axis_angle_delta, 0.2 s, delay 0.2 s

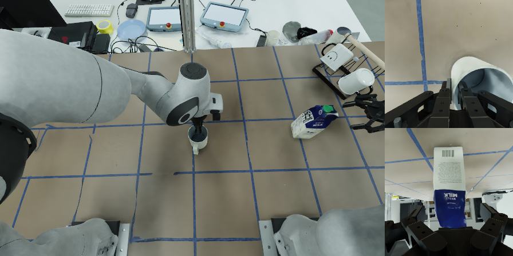R 407 -598 153, 4 92 -39, -100 6 3, 85. L 412 -27 93, -3 -3 -100, -100 1 3, 8. Camera 98 -24 780, 41 3 -91, -2 -100 -4

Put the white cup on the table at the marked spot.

right position: 0.1 0.3 0.0; rotation: 0.62 -0.71 -0.32 1.5
left position: 1.0 0.2 0.1; rotation: 0.65 -0.69 0.31 2.2; gripper: 0.0
